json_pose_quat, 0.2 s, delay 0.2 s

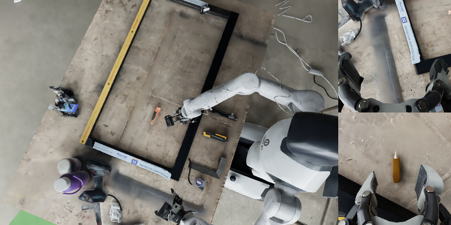R 555 -28 20, 21 17 -96, 63 -78 0, 69. L 482 433 259, 80 -18 -57, -23 -97 -2, 120. Camera 541 211 1451, 6 -17 -98, -94 -35 0
{"right": {"position": [0.555, -0.028, 0.020], "rotation": [0.045, -0.933, -0.332, -0.129], "gripper": 0.069}, "left": {"position": [0.482, 0.433, 0.259], "rotation": [0.044, 0.880, -0.108, 0.461], "gripper": 0.120}}

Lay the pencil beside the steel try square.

{"right": {"position": [0.554, -0.029, 0.012], "rotation": [0.044, -0.934, -0.333, -0.124], "gripper": 0.028}}
